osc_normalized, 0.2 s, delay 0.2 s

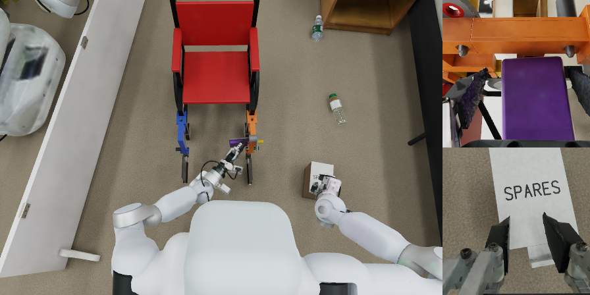R 363 -390 183, 50 -17 -85, -28 -96 3, 31. L 534 -58 200, 80 -60 2, 2 -1 -100, 79. Camera 45 21 1440, 35 2 -94, 6 -100 0

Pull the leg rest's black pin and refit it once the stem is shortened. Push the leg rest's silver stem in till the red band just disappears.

[0.086, 0.146, 0.013, -0.113, -0.121, 0.297, 0.37, -0.111, 0.066, -0.017, 0.041, 0.008, -0.016, -0.50]
